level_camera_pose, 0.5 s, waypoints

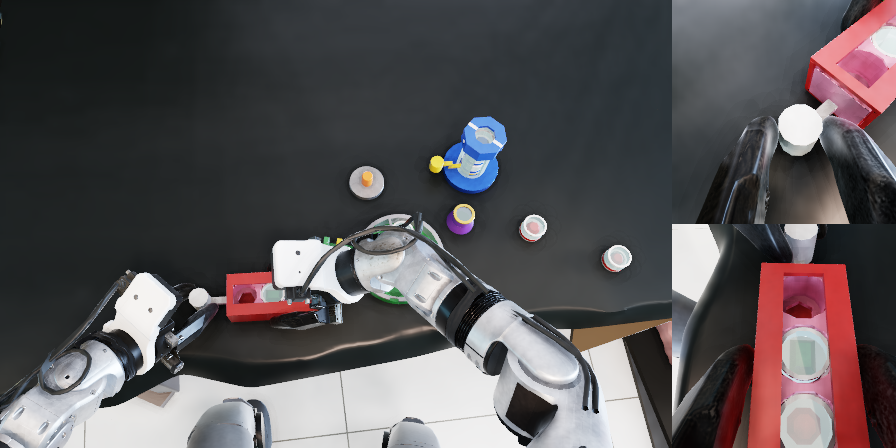R -67 697 172, -77 64 -6, -6 2 100, 49. L -160 698 163, 51 59 62, 77 -1 -63, 22. Camera 723, 0 94 35, 100 0 0
R483674293423564494494502600049 L460674291551559562577499437022

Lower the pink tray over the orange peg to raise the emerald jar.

R483674293423563495495501600006 L455674290552559562577499436000
